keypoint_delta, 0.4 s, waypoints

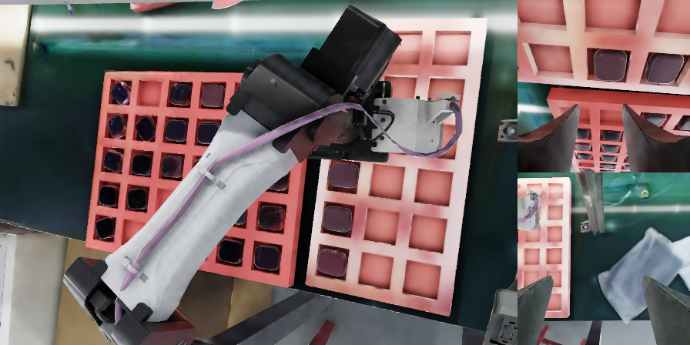R 76 417 -60, 12 57 81, 99 2 -15, 87. L -170 644 104, 3 100 6, -9 6 -99, 42. Camera 723, -40 92 6, 92 40 0

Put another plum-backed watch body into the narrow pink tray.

R500500500500500500500499500 L343500554497500506497501497
